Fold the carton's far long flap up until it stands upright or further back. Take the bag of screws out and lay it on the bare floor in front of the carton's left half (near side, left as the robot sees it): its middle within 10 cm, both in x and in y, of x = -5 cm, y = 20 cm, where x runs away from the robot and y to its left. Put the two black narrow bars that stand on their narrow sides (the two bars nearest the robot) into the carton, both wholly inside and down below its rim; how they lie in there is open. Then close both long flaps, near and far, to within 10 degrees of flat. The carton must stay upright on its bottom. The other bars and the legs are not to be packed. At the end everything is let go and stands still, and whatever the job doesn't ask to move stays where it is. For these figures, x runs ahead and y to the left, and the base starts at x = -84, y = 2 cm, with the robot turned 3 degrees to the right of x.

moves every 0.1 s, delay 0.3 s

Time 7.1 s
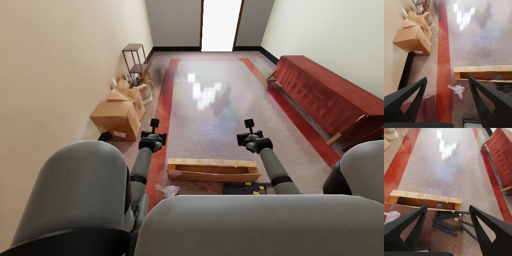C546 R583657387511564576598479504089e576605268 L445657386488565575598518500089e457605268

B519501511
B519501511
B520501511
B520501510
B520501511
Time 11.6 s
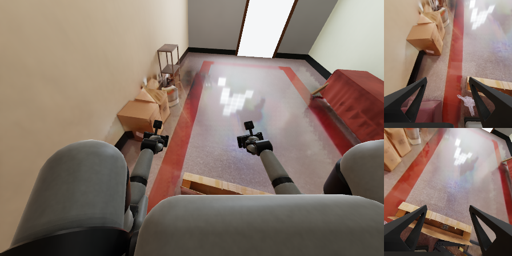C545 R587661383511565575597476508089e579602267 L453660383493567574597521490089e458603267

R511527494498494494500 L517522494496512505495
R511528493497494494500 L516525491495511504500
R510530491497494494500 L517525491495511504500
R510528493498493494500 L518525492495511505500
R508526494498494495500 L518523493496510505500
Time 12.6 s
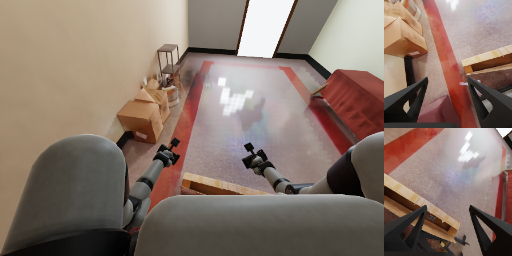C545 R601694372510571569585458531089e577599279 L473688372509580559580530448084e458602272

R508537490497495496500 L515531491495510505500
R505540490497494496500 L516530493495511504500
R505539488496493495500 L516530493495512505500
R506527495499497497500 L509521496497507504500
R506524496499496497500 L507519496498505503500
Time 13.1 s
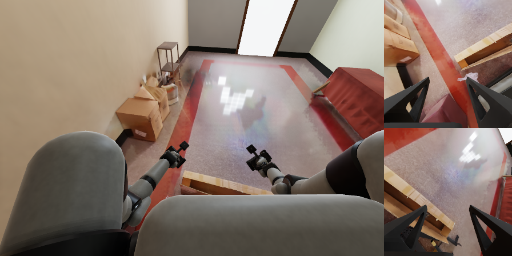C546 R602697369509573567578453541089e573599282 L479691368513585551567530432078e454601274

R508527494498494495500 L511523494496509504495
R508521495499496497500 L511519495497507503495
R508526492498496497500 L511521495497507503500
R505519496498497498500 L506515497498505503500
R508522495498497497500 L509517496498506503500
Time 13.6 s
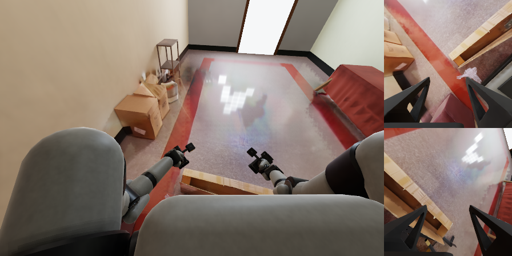C546 R610698369510574566573449546089e578599284 L490690368515589544555529422074e457599279

R509527492497495495500 L513522494496508504500
R507522494498496496500 L511517496497506503500
R508526491498496496500 L510521495497507503500
R505518496499496498500 L507515497498505502500
R507521496499496497500 L508517496497506503500
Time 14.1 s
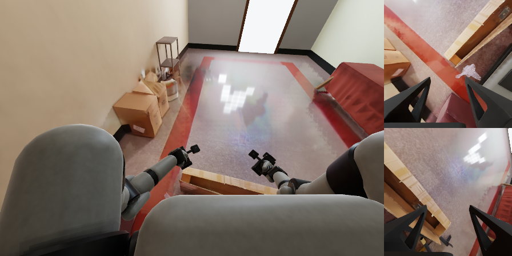C545 R610698369510576564567447553089e577598285 L491688367514592538546527416073e454596282

R509527492497495495500 L513523493496509504500
R507523494498496496500 L511517497498507503500
R508526491498496496500 L512522495497507503500
R506518496499497497500 L507515497498505503500
R508521496499496497500e500521500 L509517497498505503500
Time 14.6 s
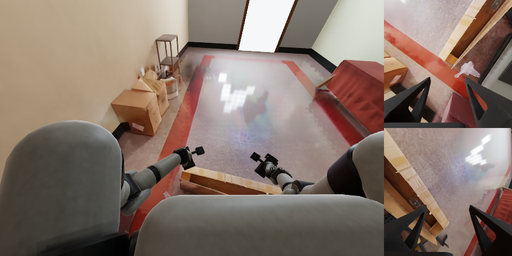C545 R611699361511577562560445558089e576599278 L495688360514594530532524408073e452594282

R509526493498495495500e500525500 L513523494496508504494
R508523495498496497500 L511518496497507503494
R506527492497497497500 L513521495497507503500
R501520496499497498500 L507514498498505502500
R504522495499496497500 L509517496498506502500
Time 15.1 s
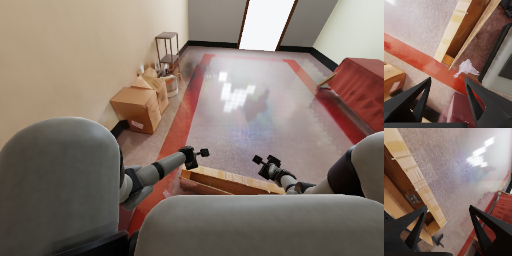C545 R615699359513578561553443562089e575598278 L498686358513596524521521404067e451592286

R511526491497495495500 L514522494496509504500
R509523493498496496500 L511518496497506503500
R508526492498496496500 L514520496497507503500
R505519496499497498500 L508514498498505502500
R507521496499497497500 L510517496498506502500
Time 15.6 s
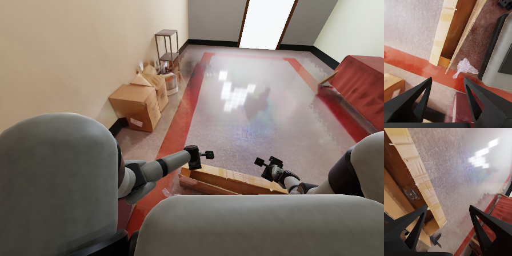C546 R621701356512580559546443568089e582600276 L508687353511598517510516402067e459591286

R509526492498495495500 L515522494497509504495
R508522494498496496500 L511518496497507503495
R507526492498496496500 L515520495497507502500
R505519496499496498500 L509513498498505502500
R507521496499496497500 L512517496498506503500
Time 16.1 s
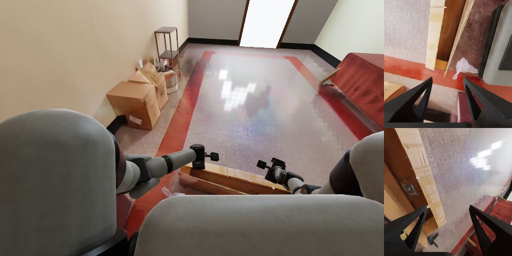C546 R624700355513580558539442572089e584598277 L514684352507599511498511401063e462587291

R509525494498496496500 L513520495497508503500
R509527493498495496500 L515522495497508503500
R508525493498496496500 L512521495497507503500
R507520495499497497500 L509518496498506503500
R504515497499497497500 L508514498498505502500
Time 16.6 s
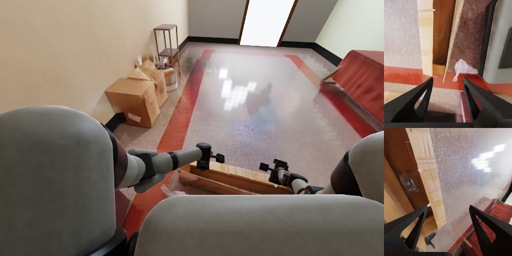C545 R629699352513581557531442576089e587597276 L520682349504600505486506401063e467584293

R504512498499497497500 L507511499499504502500
R503510499 L505508499499504502500
R504509499 L505508498499503501500
R503509498500498498500 L503508499499503501500
R503509498500497498500 L503508498499503502500
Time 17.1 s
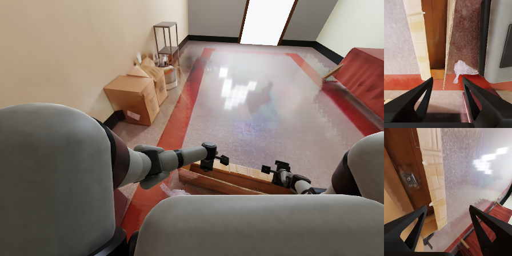C545 R631698350515582555526443578089e588595274 L524679348501600501478502403063e470581295

R502509497 L504507498499503502500
R502506498 L503505500
R500503500 L500503500
hold
hold
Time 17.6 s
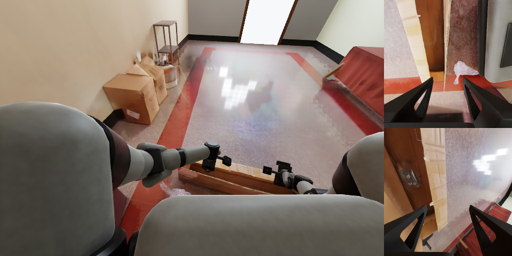C545 R631699345515582555524442578089e588597270 L525680343500600500474500403063e471582293

hold
R500508503 L499509500
R501516506 L498517500
R500524507499500499500 L498528499
R501520507 L498522498
R500521507 L497525498
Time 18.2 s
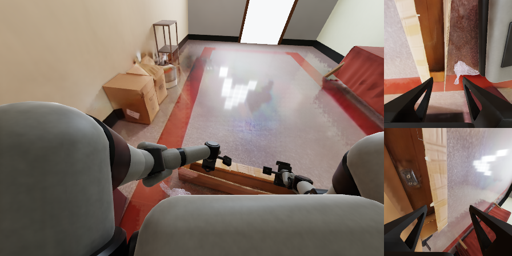C545 R631700346515582556523442578089e588598271 L525681344499600500473500404063e471584293

R501517505 L498517499
R500521506 L498522499
R502517504499500500500 L498515500
R500520506 L497523498
R502517505 L498517499
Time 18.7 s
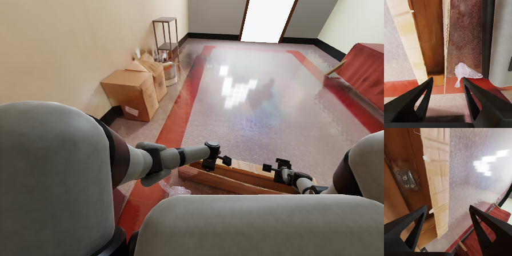C545 R631696353516582555522442579089e587595276 L524677348499600501472500404063e469581298

R501520506 L498522498
R502517505 L499515499
R501520506 L498522498
R502517505 L498516498
R500520506 L498520497
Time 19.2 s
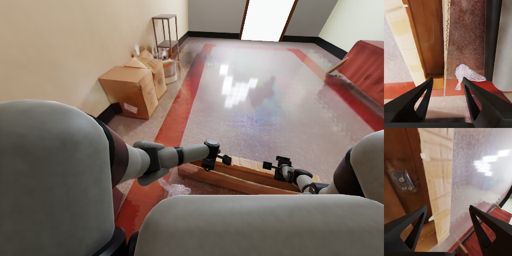C546 R636699354516582555522443579089e591599276 L527681346499600500473500404063e472585296

R501516505500500500500 L499514498
R500520506 L498519497
R501516505 L499514498
R501511508498499501500 L498517497
R502506510 L498520496
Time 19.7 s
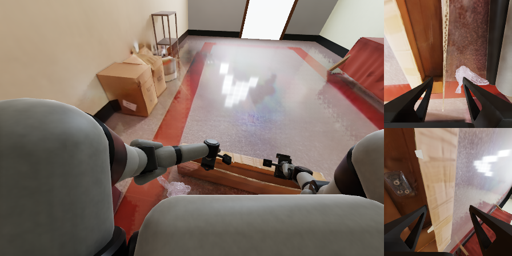C546 R629694358516582556521442579089e585594279 L520676346499600501473500404063e463581296

R504494512497500501500 L498522495
R503487511495501502500 L498522494
R505475517494500502500e502472523 L498520492
R506470522494500502500e502477516 L502515494
R504475518493500502500 L502508494
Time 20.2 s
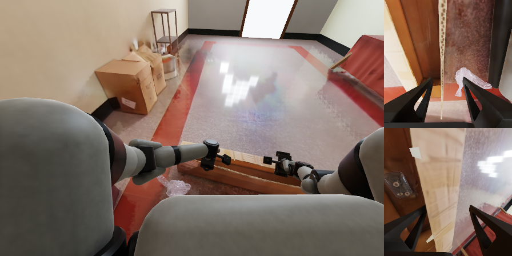C545 R627688362513586549522449583089e584585287 L516675347498600500474499404063e460578299

R504477519492500502500 L501504494
R505482522490500503500 L499503493
R505485521490502502500e501519499 L499502492
R504499513494501502500 L498505494
R503504510494501502500 L496507496
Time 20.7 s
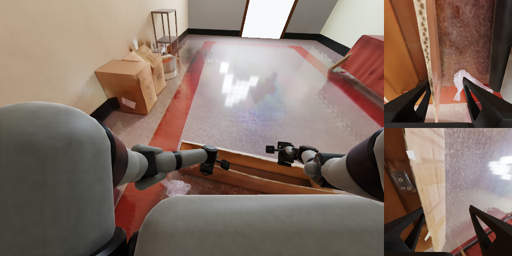C545 R629675372509593535523463590089e585580293 L516678345499600501473500404063e460582297

R504505509495500502500 L496507497
R503503510495501501500 L496507496
R504503510496500502500 L496507497
R503503510497500502500 L497507497
R503505508497501502500 L497507496
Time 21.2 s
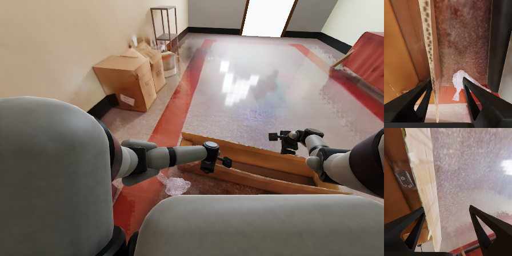C546 R638668375508597524523475594089e593580293 L524672340499600501474501403063e462581295

R503504508497501502500 L497507497
R503504510497500502500 L497507496
R503504509 L497507496
R503505507498500502500 L497507497
R503504507498501502500 L497507498
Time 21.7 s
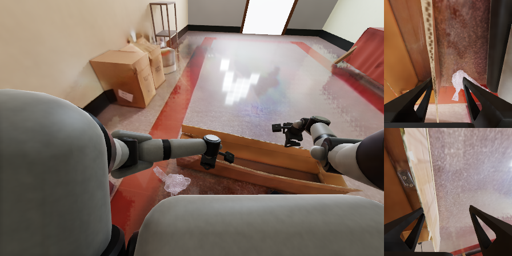C546 R636655378506598518524481595089e591573296 L520658339499600501474501404063e454573297

R502504507 L498507498
R502504508498500501500 L498507496
R501504506 L498506494
R502503506498500501500 L497507495
R503504507498501501500 L497507496
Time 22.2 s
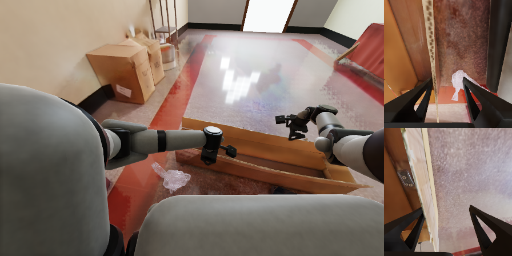C545 R636641378505599513526486595089e590564297 L519643339500600501472501404063e449563301

R502504506 L497507497
R501503504 L498507498
R501502501 L498505497
L499502497
R501498502 L499502497
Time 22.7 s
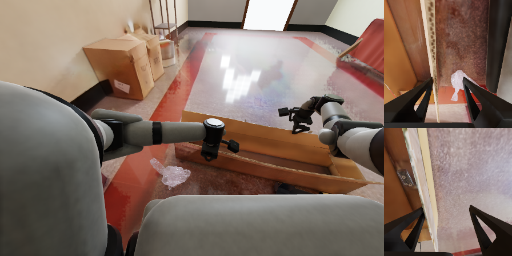C546 R636632380504599511525488596089e591559297 L519633336500600501473501404063e448557299

R501499502 L499501498
hold
hold
hold
hold
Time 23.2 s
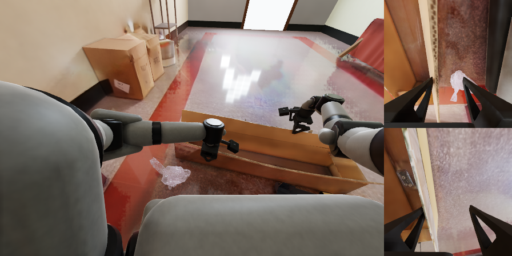C546 R640630378504599511526488596089e595558296 L522632334499600500473500404063e451556298

R504497501501500499500e502501499
R513486504503501497500e506499496
R526473506506502494500e513497492
R534460508508502492500e519496487
R536451507509501490500e523493483
R530447507509500490500e528491478
R520449505509497490500e529488475
